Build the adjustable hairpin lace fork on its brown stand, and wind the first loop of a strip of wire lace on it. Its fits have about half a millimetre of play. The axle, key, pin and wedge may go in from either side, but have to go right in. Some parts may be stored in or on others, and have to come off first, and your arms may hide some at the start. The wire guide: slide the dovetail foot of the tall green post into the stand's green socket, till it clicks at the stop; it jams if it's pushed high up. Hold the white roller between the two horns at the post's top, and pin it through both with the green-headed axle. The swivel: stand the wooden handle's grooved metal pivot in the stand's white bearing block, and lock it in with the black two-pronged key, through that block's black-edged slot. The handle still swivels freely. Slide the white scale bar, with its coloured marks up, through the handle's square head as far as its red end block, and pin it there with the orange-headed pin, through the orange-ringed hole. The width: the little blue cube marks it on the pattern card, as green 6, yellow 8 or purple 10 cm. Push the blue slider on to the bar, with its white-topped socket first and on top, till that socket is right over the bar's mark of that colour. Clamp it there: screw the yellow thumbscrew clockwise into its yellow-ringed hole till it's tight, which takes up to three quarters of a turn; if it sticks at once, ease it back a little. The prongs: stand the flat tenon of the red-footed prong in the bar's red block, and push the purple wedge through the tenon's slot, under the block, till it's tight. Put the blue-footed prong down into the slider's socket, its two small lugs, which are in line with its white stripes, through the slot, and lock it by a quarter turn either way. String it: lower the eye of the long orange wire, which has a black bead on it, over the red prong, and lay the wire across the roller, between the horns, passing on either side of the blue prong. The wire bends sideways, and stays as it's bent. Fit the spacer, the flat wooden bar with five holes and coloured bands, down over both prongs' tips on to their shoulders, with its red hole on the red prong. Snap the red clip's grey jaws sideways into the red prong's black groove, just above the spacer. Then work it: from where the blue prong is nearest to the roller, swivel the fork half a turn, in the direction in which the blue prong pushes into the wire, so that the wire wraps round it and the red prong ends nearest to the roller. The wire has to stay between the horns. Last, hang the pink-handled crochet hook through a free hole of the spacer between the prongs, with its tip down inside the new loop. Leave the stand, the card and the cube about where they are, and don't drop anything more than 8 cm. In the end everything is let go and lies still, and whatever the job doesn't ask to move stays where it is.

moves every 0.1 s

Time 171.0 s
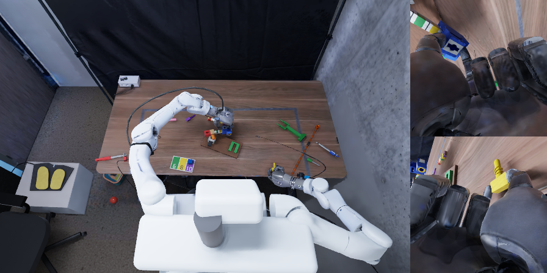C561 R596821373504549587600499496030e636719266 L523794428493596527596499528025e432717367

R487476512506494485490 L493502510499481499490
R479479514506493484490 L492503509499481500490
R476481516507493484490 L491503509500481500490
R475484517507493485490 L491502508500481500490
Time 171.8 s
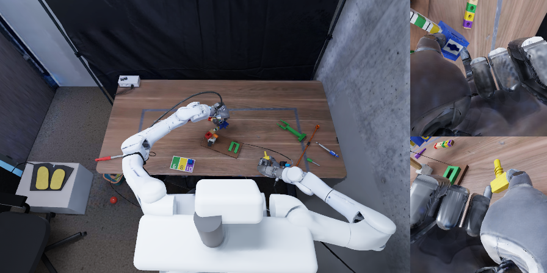C561 R582810385508532594589456507030e639714276 L518794436481596520570499572025e421726358

R472489520507492484490 L497503499499497499490
R472491517506492484490 L498502500
R473492517506492484490e498513544 L498502500
R474492518506493484490 L498502499
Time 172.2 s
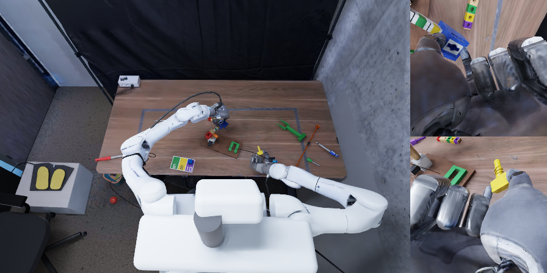C561 R573807392505522597575435511030e639714295 L517794436481596520568498574025e420727358

R472491523507492482490e488563525 L498502499
R463488528509491480490e484560546 L498502499
R454486531510490479490e480541579 L498502500
R451484533510488477490e473524604 L499502500
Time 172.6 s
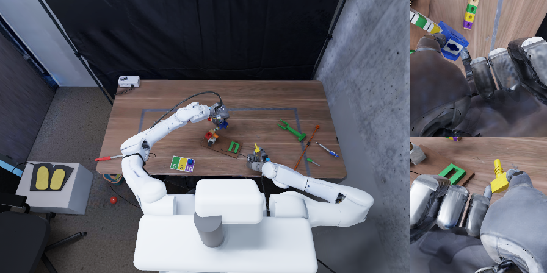C561 R570807396504517598565424510030e638726300 L517794436481596520568498573025e420727358

R449482536511486473490e463512623 L499501500
R448479539513484469490e453504631 L499501499
R449477541514479467490e445477644 L499501499
R459476535513483467490e434453652 L499501499
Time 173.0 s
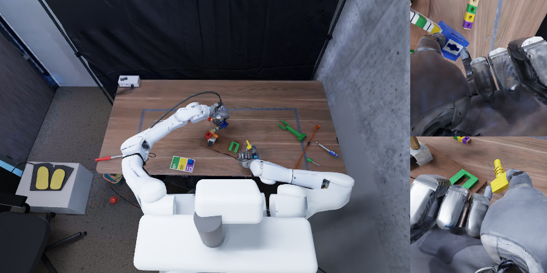C561 R557808402502513599557418509030e628733323 L517794437481596519568498574025e420727358

R467476536515482462490e416433656
R476472542517481457490e401425645
R487470547519480454490e392423623
R495469552520482454490e390429595
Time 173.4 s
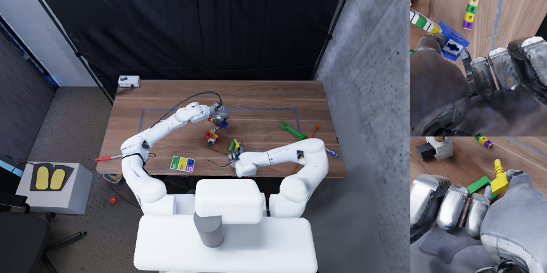C561 R542808406490507599533406510030e606724356 L517794436481596519568498574025e420727358

R498472552519485460490e399444564
R496478546516490470490e419463536
R494489531510494483490
R498500511504498493490
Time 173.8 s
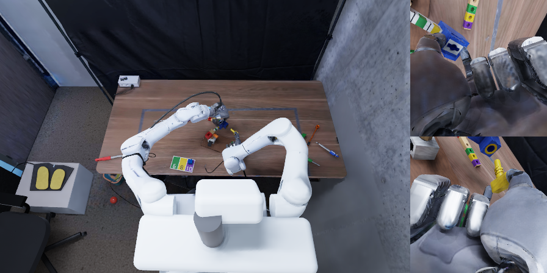C561 R539802420477496597499400495030e578711371 L517794436481596519568498574025e420727358

R497502506502499496490
R495504505501499496490e474488504
R494503505501499497490e471484504
R497499509502499497490
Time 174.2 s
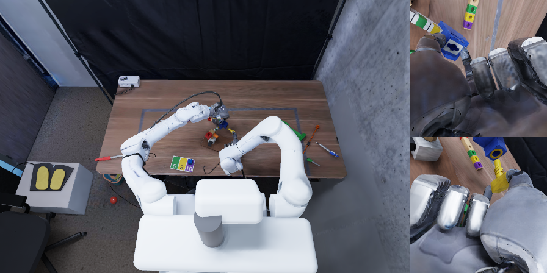C561 R536803422476495597495400494030e569708372 L517795436481596519568498574025e420727358

R499499509502500496490
R497501506501499497490e479491500
R496503504501499498490e476488500
R499499505
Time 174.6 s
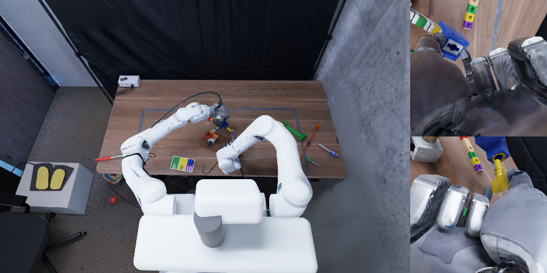C561 R534804424474495596491401492030e563705372 L517794436481596519568498574025e420727358

R502498504
R502500501e496496500
Re496497500
hold
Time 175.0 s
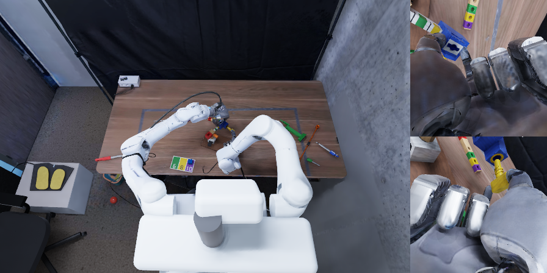C561 R535803424474494596491401492030e561704372 L517794436481596519568498574025e420727358

hold
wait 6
R499500502498500500490
R498500504497501500490
R498498503e489488499
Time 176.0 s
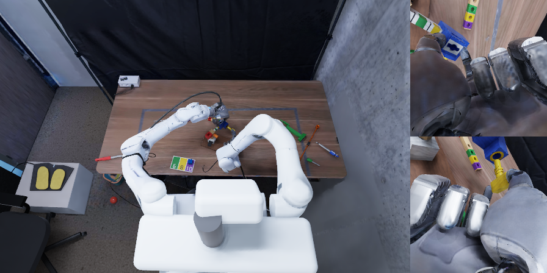C561 R535804425475497597491401495030e560702372 L517794436481596519568498574025e420727358

R498498501e490491499
R500498502
hold
hold
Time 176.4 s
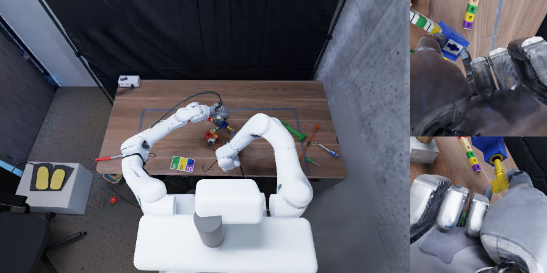C561 R535803426475497597491401494030e558700372 L517794436481596519568498574025e420727358

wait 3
R499500500
R499501501
R497500502e489492498
R496500503e487491498
R496497506
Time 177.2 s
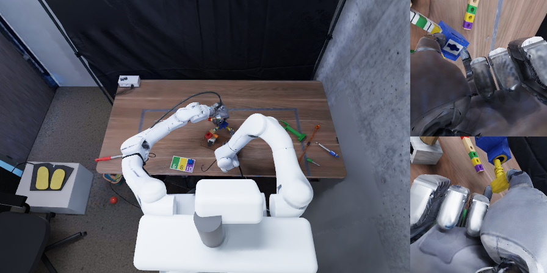C561 R533804426476498597491401495030e555699372 L517795436481596519568498574025e420727358

R498497507
R496498506
R496499505
R497499503
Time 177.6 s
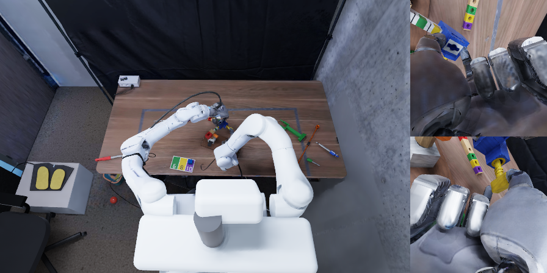C561 R533804427476497597490401495030e554699371 L517795437481596519567498574025e420727358

R500500500
hold
hold
hold
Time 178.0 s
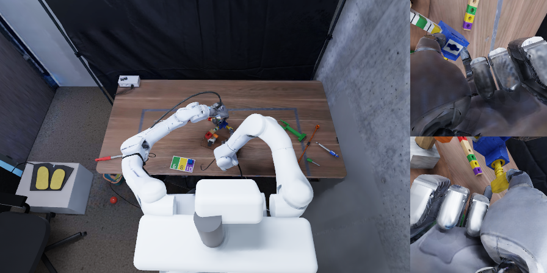C561 R532804427475497597491401494030e554699371 L517795437481596519567498574025e420727358

hold
hold
R501500500500499500490
hold
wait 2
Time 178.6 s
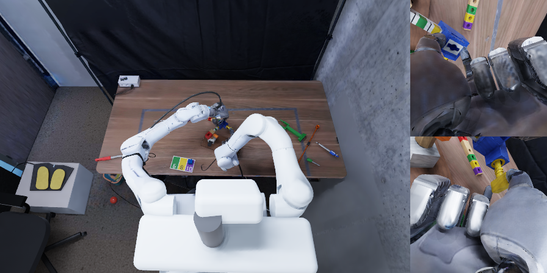C561 R533804427474497597491401494030e554699372 L517795437481596519568498574025e420727358

hold
R499500502
R498500503
R497499503
R500500500
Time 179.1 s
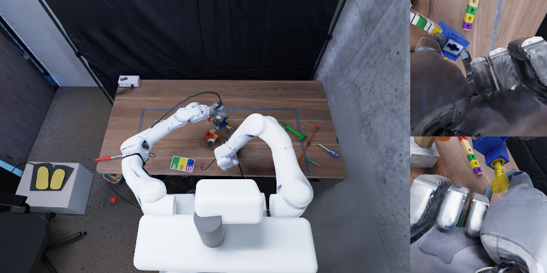C561 R533804428475497597490401495030e554698371 L517795437481596519567498574025e420727358

hold
hold
hold
hold
R498500502
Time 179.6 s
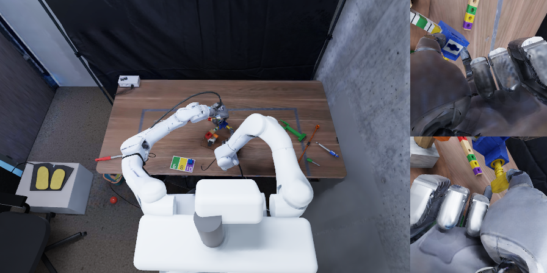C561 R533804428475497597491401494030e554698372 L517794437481596519568498574025e420727358

R496500504
R494499505501499501490
R500500500500500500490
R500500500
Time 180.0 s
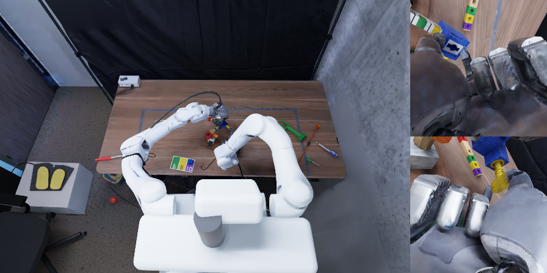C561 R532804428474497597491401494030e554698371 L517795437481596520567498574025e420727358

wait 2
R500499499501499501490
R500499498
R498500500
R495499504
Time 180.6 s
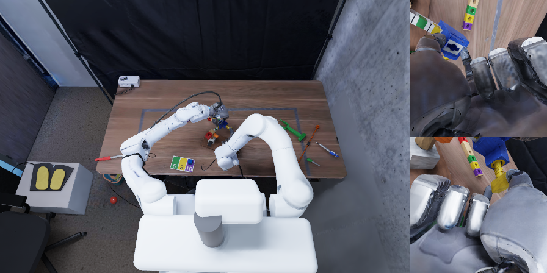C561 R532804428474496596491401494030e554699372 L517794437481596520567498574025e420727358

R496499504
R496499502
R498499500
R498499500
R498499500
R498499500
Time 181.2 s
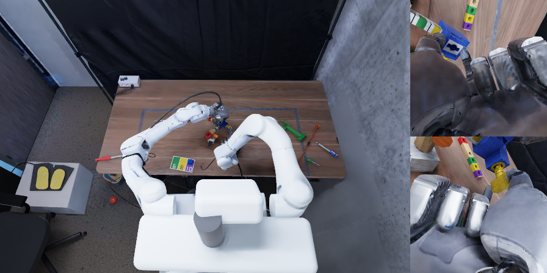C561 R531804429474496596491401493030e554699371 L517794437481596520567498574025e420727358

hold
hold
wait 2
R500500501501498501490
R499500502501497501490
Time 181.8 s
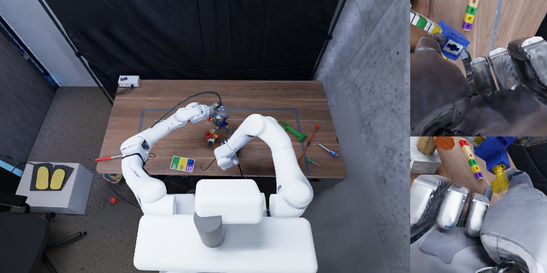C561 R531804429473495596492401493030e554699371 L517794437481596520567498574025e420727358

R500500503
R498499503
R497499504
R500500500
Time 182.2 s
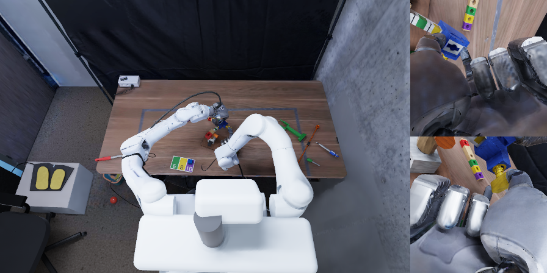C561 R530804429471495596492401493030e554699371 L517795437481596520567498574025e420727358

R500500500 L501501499
L501501499
L501501499
L501501499
R501500501 L501501499
